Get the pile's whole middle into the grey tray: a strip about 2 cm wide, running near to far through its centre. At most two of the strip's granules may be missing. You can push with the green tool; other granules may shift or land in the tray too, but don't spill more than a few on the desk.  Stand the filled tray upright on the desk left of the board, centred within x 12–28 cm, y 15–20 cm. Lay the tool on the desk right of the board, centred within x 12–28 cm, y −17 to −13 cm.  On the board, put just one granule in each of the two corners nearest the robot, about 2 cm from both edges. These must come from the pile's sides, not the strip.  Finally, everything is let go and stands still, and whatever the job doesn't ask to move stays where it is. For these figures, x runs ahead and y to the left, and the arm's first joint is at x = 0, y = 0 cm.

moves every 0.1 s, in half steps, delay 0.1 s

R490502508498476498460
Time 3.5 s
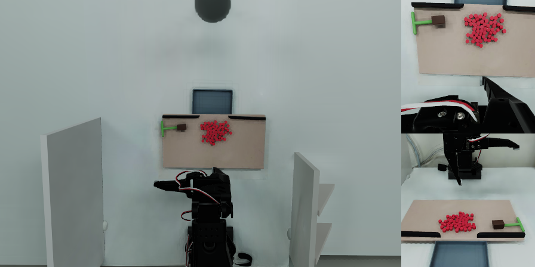C599 R498662206499599513600501502113

R480506516496452496460
R476506520494442494460
R476506522494442494460
R478506522494442494460
R480506522494440494462
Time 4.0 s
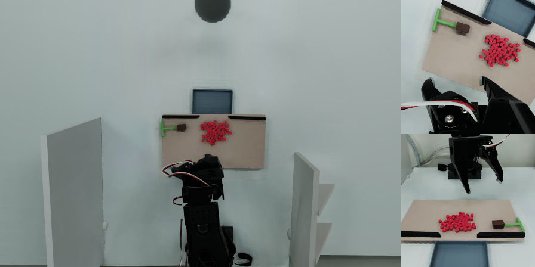C599 R494663212498599511591497542050

R480506522494440494478
R480506522494442496490
R480506522494438496500
R478508520492436496500
R480508522492440496500
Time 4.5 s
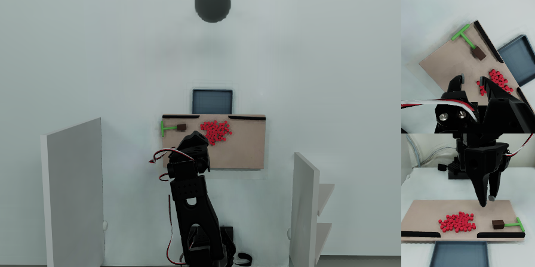C599 R489664219498600507555496584021

R482506524494440496500
R484514520494454498500
R486524516494468498500
R496516506496486498500
R502504498
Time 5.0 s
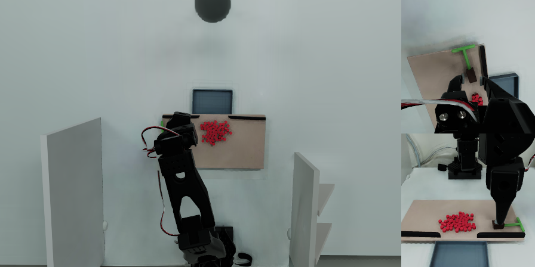C599 R486668225498600503517498599021

R502498498
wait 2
R502498496
R502498496
hold
R502512496496502498500
R502524496492502498500
R498516490
R494506486500500500500
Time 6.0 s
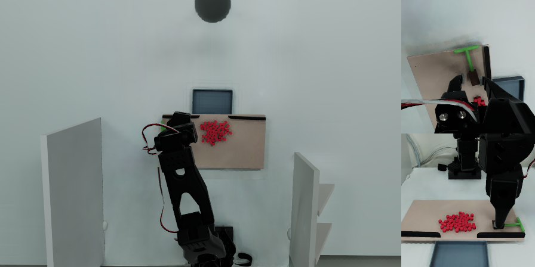C599 R486671224499600499517501599021

R494500486
R494498486
R498500492500502500480
R500498500500502500480
R500498502500502500489
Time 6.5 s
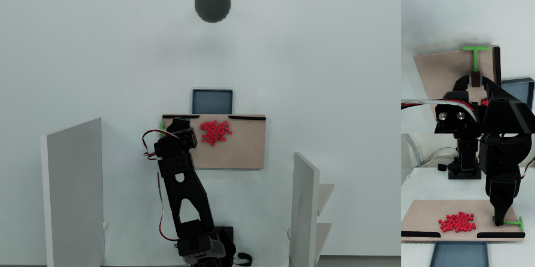C599 R486671221499600498516502599011

R500500500500502500490
R500498502502502500490
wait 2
R508488492498512500490
R516474486498524500490
R522476476498544500490
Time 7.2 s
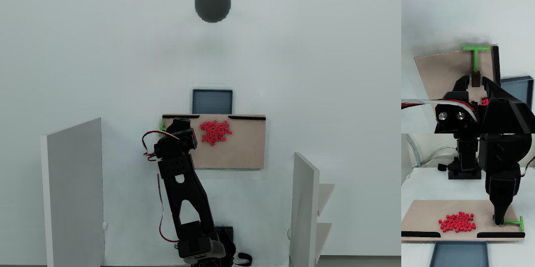C599 R486670220499600499520501598011

R529488466496560498490
R527496464498564498490
R528498468498564498490
R526498470498564498490
R524498472498564498490
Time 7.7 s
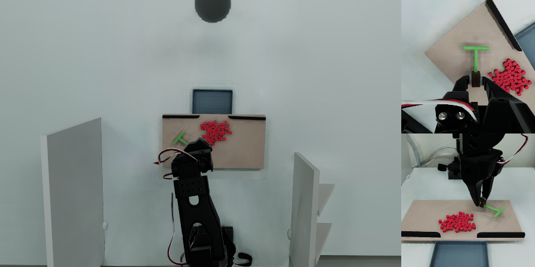C599 R492668211500600495567504574011

R524498474498566498490
R526498476500568498490
R522498480500566496490
R520498482498564496490
R516506486498552498490
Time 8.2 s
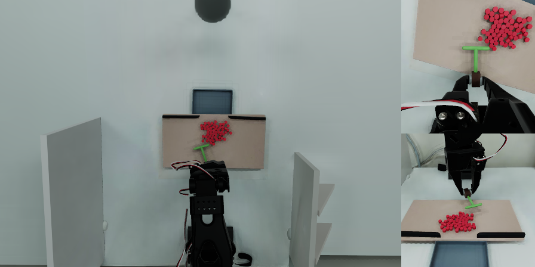C599 R498667205499600492597503523011

R514514490500540498490
R506510496500520498490
R502502500500504500490
hold
hold
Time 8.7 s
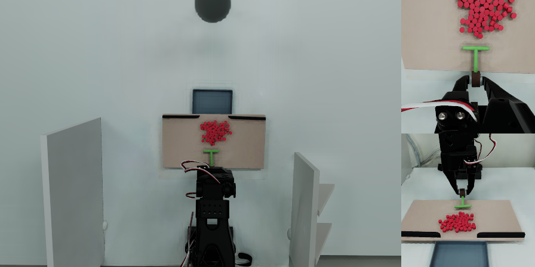C599 R500669203499600491600502502011

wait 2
R500510500
R500520498498500500490
R500516514
R500506530
R501504536
R501504534
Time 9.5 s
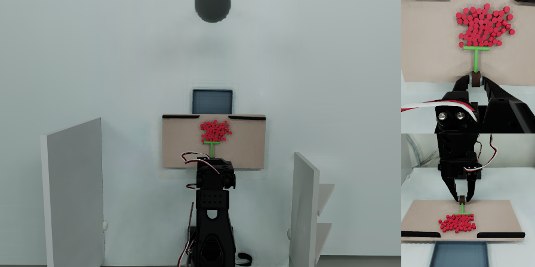C599 R500671209499600494600501502011

R503504534
R503502534
R501502536
R501504536
R501504536
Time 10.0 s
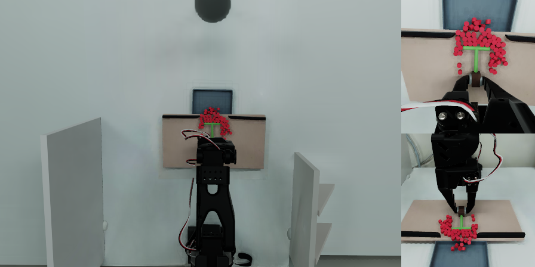C599 R500671218499600493600501502011

R503504536
R506486506502500500490
R508466478508500500490
R513472440504500500490
R515490410498500500490
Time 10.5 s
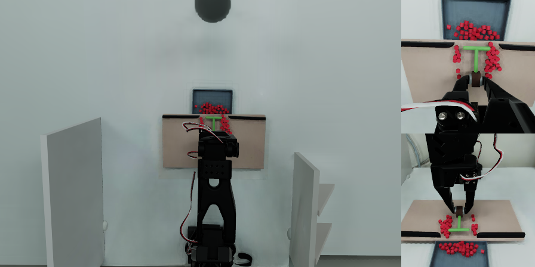C599 R501668219498600493600502501011

R511506424
R507512452
R504508480500498500490
R500502494
hold
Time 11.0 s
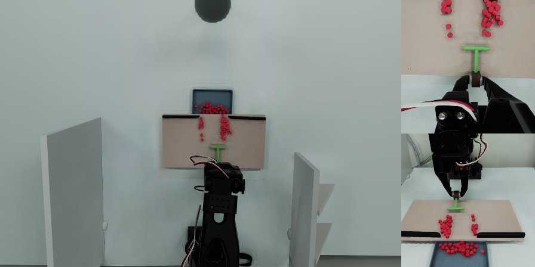C599 R503669205498600491600502501011

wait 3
R498510500498498500490
R496522500496498500490
R496518512
R498506526
R496504530
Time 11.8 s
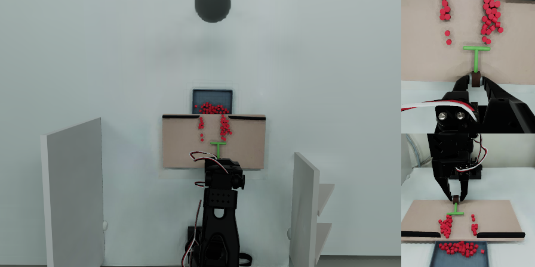C599 R503671208498600493600502501011

R496504530
R496504532
R498504532
R496504530
R492506530
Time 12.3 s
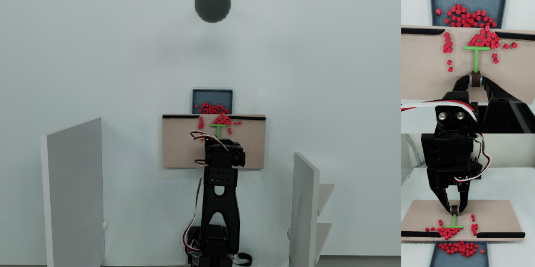C599 R503671217498600492600502502011

R492506530
R496506530
R506482512500502500490
R516458494508504500490
R512466496510502500490
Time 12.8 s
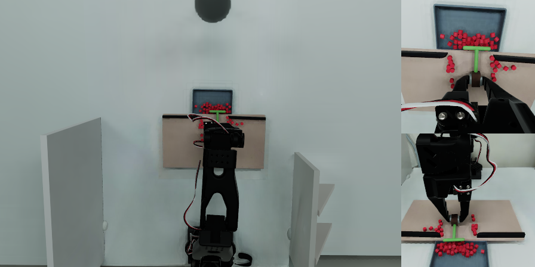C599 R503669223498600493600502502011

R504490502
hold
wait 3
R520500498500510500490
R538498495502522500490
R568500491504538500490
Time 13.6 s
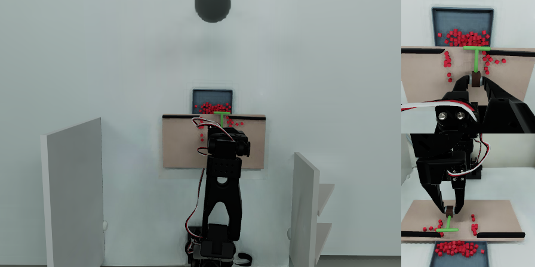C599 R507667223498600496600502495011

R584500489506546500490
R596500489506552498490
R596502489504552498490
R584516491502546500490
R570532487496538502490
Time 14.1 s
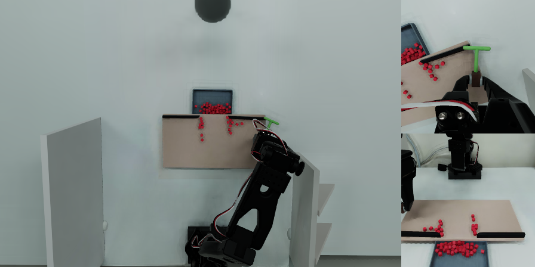C599 R528667221499600501591502460011

R542540493496520502490
R520546500496506502490
R504534500496500502490
R500520494496502504490
R500504498500500500514
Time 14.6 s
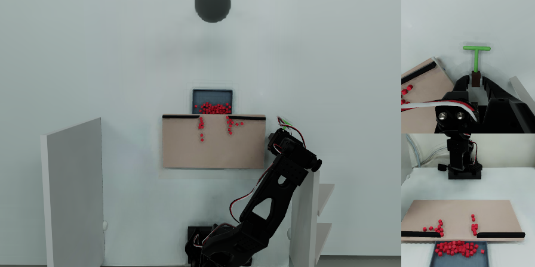C599 R535676219496600497586502449011

R498496504502500498510
R500498504502500498508
R500500502
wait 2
R504478500504502498500
R506456500506502496500
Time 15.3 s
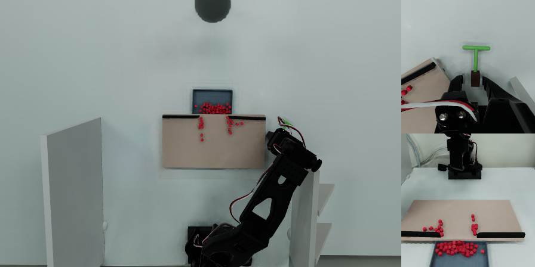C599 R535676219496600497586502449020

R480452502504498498500
R454460503500494500500
R420476501502480498493
R398488500506468496493
R390494502510464496495
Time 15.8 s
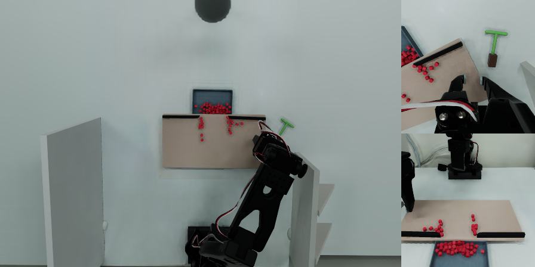C599 R524668219498600499590502457016

R388496502512464498500
R394496500510466498500
R398496498510466500500
R430514497504476500500
R460528495498486500500
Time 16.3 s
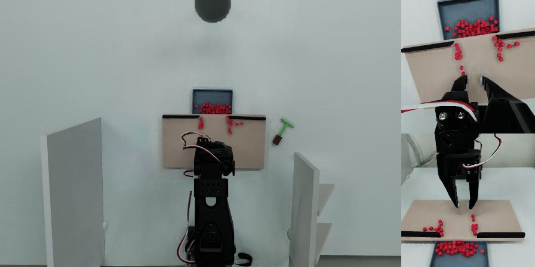C599 R498667219499600507599502486014

R486518498
R496504500500498500500
hold
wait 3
R504512500500502500500
R510524498498504500500
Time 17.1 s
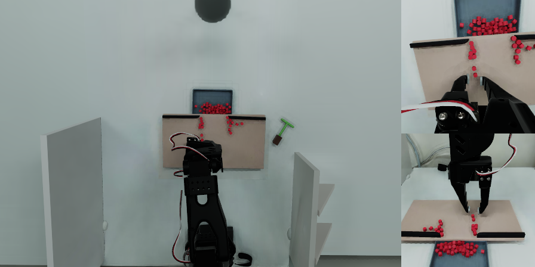C599 R495670219498600507600502491014

R506516496498502500486
R500502498500500500486
R500498500500500500494
hold
hold
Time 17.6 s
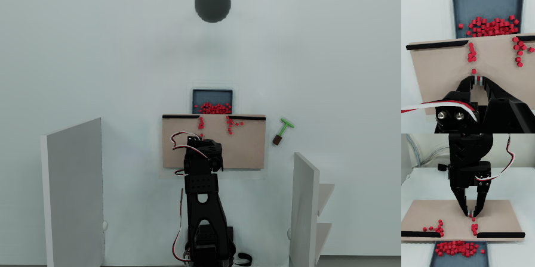C599 R495672219498600507599502490004

hold
R502490500500500500497
R502478502502500500497
R524476492
R548478483502498498497
R578488469500496496497
R593498461500492496497
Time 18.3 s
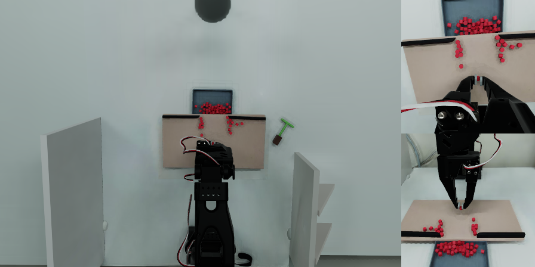C599 R502668217499600508600501492004

R595500461502492496497
R593500463502494494497
R560518473498498498497
R524536484496500502497
R504530490494498502497
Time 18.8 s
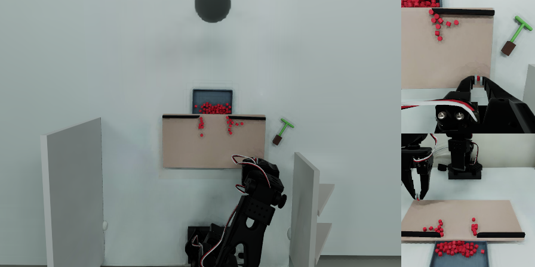C599 R521671209502600508600498498004

R502514494
R500502500500500500514
R500498504502500498510
R500498502502500500507
hold
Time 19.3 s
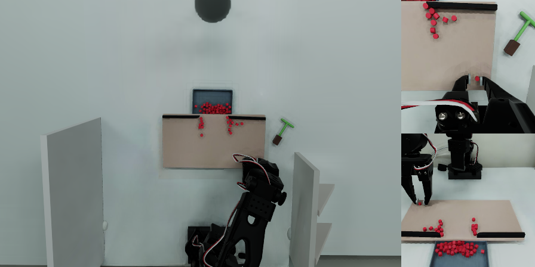C599 R522672209502600507600498498012

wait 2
R502490502
R506478502502500498500
R480474512502496500500
R452472525502494500500
R423484535500488502500
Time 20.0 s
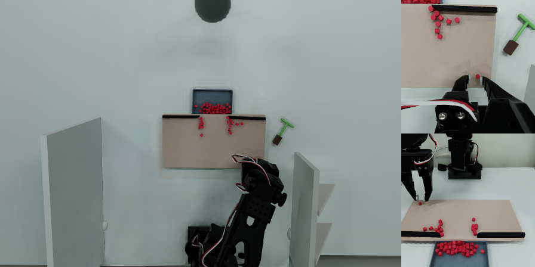C599 R519669210501600507600499499012

R405496541498480502500
R401502541498478502500
R407502537496480502500
R436510527498486502500
R462520519502492500500
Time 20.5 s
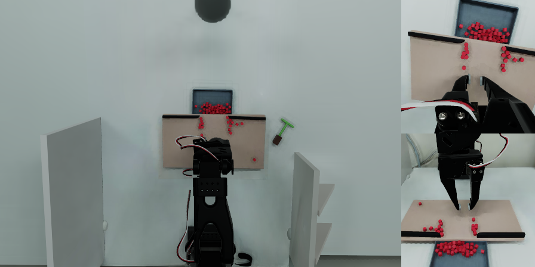C599 R496668220499600507599500516012

R486514506
R498504500498500500500
hold
hold
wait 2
R502514496
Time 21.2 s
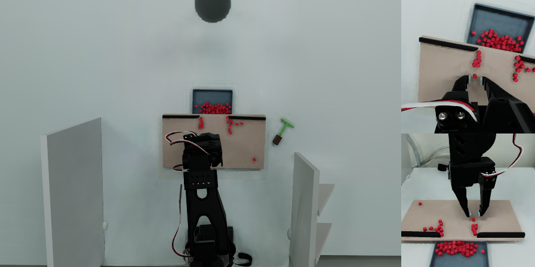C599 R494670221498600508599500517012

R506526494496502500500
R504518496498502500487
R500500502502500500487
R500498502502500500494
hold
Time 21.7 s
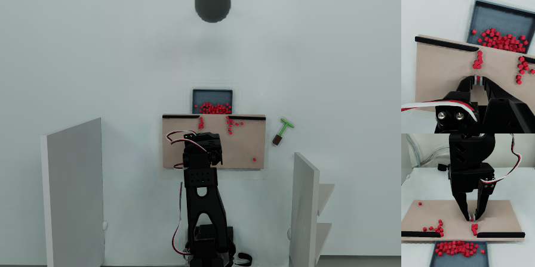C599 R495672221498600507599500517004

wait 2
R500486504
R500476504504500500497
R476476484502504502497
R452478467500508502497
R425488447498514504497
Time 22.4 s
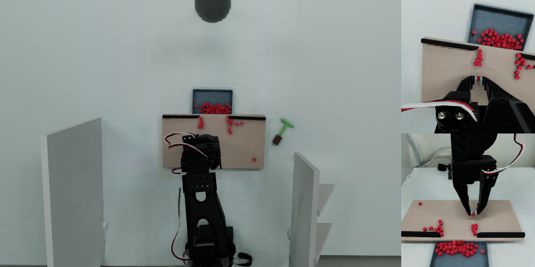C599 R492668220498600509599501512004

R413496437498522506497
R439516453498514502497
R472534472494504500497
R492528486
R496516492
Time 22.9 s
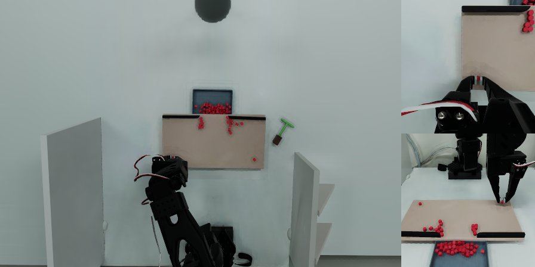C599 R478671210496600506600504499004

R498502500500500500514
R500498502502500502510
R500498502502500502507
hold
hold
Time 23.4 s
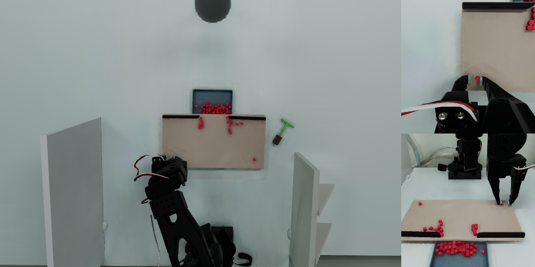C599 R478672210497600506600503499013

hold
R502488502
R504476504502500500500
R518472516504500500500
R535472533508502502500
R557482555518504502500
R569492569530504502500
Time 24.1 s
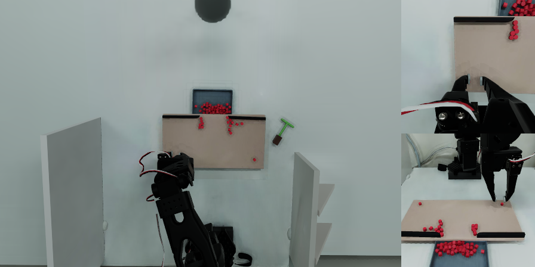C599 R483667214496599510600504499013

R575498575534504497500
R575500571532504494500
R577502575534504491500
R581504575534504487500
R569514561528504488500
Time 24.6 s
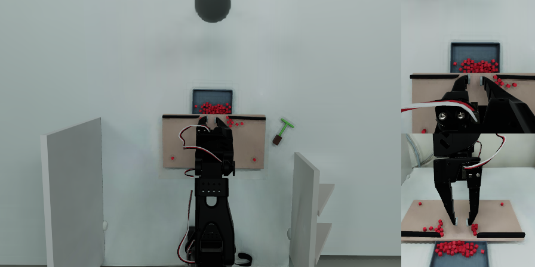C599 R502666233501592540600500498013

R555524549520502490500
R528536522508500494500
R510542500498500498500
R498522496
R496506500500498500500
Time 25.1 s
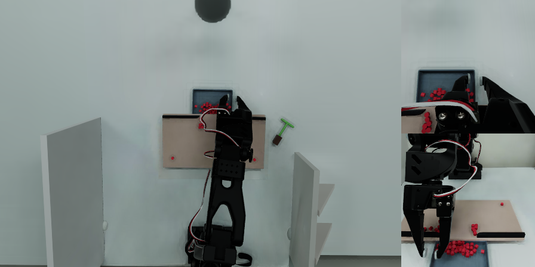C599 R510672242506586551600495496013

hold
hold
hold
hold
R494508498
R488516498498498502500
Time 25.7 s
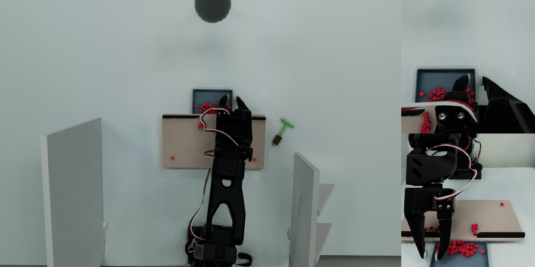C599 R510673242506585552600495496013

R494520496
R494524496
R500512500498500500487
R502500502500500500487
R500498500500500500494
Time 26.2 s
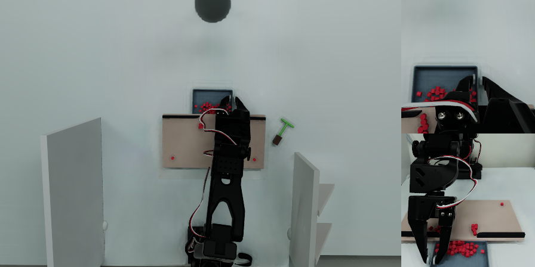C599 R510676241506585552600495496004

hold
hold
hold
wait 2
R500500510
R500498522
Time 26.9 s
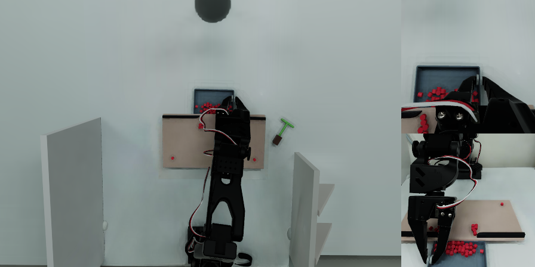C599 R510676242506586551600495496001

R486494526500494500499
R472492524500490500499
R450492521500482500499
R434492517502478500499
R422496515502474500499
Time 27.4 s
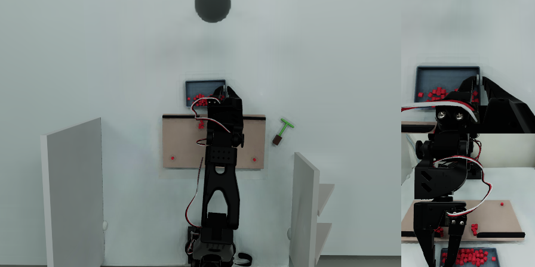C599 R504675247502586551600495505001

R420496515500472500499
R418498511500472500499
R418498505502472500499
R416498495502472500499
R418496489502474500499
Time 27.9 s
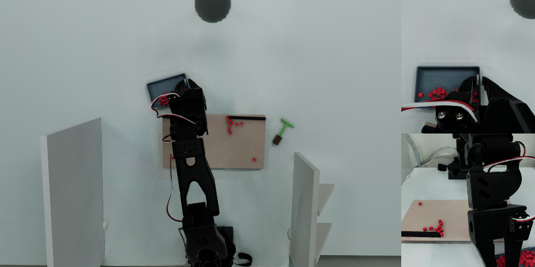C599 R484675249490586550596495527001

R418494481502472500499
R420492477502472500499
R433494455502474500499
R445494437502476502499
R467494432502482502499
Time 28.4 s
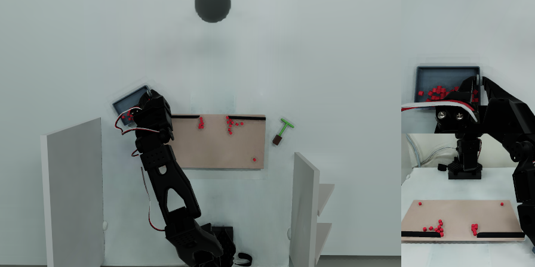C599 R466675241480586546587495549001

R483494436504486502499
R491498454504490502499
R492500470504492502499
R498500488502498502514
R500498498500500500510
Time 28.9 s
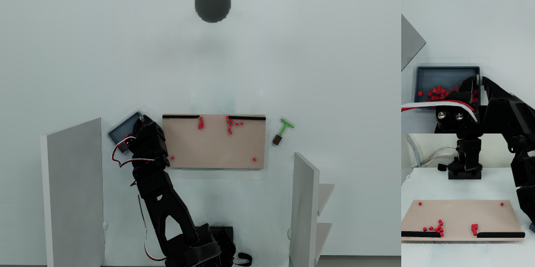C599 R462676229475586545582494557003

R500498502500500500508
hold
hold
hold
R502484502
R506468504502500500500
